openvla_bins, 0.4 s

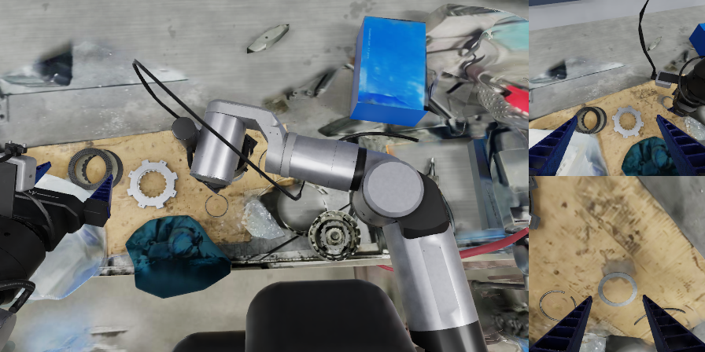R -68 -15 942, -6 10 99, 62 -78 12, 66. L -296 -5 685, 18 -61 77, 98 20 -8, 103. Camera 941, 0 -26 -97

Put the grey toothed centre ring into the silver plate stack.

159 142 68 129 120 118 165 128 128 128 128 128 128 255
